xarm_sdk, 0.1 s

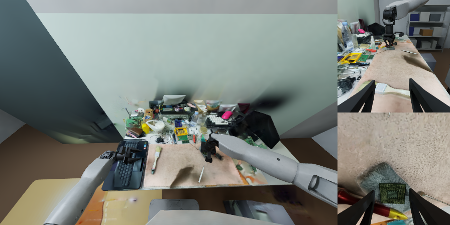R 454 -235 34, -1 -1 -100, 27 96 -1, 49. L 396 257 128, 6 -100 0, -100 -6 1, 50. Base. Camera 157 59 801, 69 0 -72, 0 -100 0
right.set_servo_cartesian([453.8, -234.7, 34.4, -179.4, -0.3, 164.1])
right.set_gripper_position(466)
left.set_servo_cartesian([395.6, 257.2, 128.1, 59.5, -89.6, 33.9])
left.set_gripper_position(469)
base.move(0.0, 0.0, 0.0)

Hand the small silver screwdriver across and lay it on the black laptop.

right.set_servo_cartesian([454.3, -224.3, 65.9, -179.9, -1.0, 168.8])
right.set_gripper_position(483)
left.set_servo_cartesian([395.5, 257.4, 128.0, 55.8, -89.5, 37.6])
left.set_gripper_position(462)
base.move(-0.1, 0.0, 0.0)
